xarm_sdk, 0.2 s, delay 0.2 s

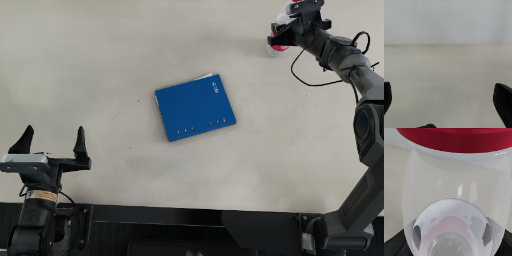R 529 -225 113, 75 28 -60, 35 -94 -1, 59. L 184 304 187, 98 4 -21, 3 -100 -3, 99. Camera -20 16 865, 31 0 -95, 3 -100 1
right.set_servo_cartesian([528.6, -225.0, 112.7, -179.5, -53.0, 20.1])
right.set_gripper_position(504)
left.set_servo_cartesian([183.6, 304.3, 186.8, -170.6, -78.0, -7.4])
left.set_gripper_position(850)

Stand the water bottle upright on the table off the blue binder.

right.set_servo_cartesian([529.0, -224.9, 112.7, -179.6, -52.9, 20.3])
right.set_gripper_position(458)
left.set_servo_cartesian([183.6, 304.3, 186.9, -170.6, -78.0, -7.4])
